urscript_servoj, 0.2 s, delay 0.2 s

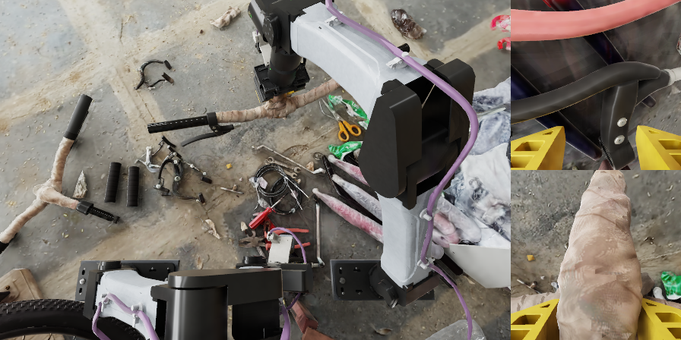R joints 28 133 114 -65 1 9, 421 -52 253, 10 3 -99, 33 -95 0, 45. L joints -89 137 44 27 4 -86, -6 -93 40, -6 -42 -90, -5 -90 42, 44. Camera 84 0 799, 26 0 -97, 0 -100 0
servoj([0.4804, 2.3207, 1.9827, -1.1332, 0.0160, 0.1491]) # right
rq_move(132) # right
servoj([-1.5588, 2.3828, 0.7756, 0.4709, 0.0637, -1.5051]) # left
rq_move(135) # left

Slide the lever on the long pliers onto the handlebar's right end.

rq_move(255) # right
servoj([-1.5749, 2.4569, 0.8402, 0.5294, 0.0640, -1.5434]) # left
rq_move(138) # left
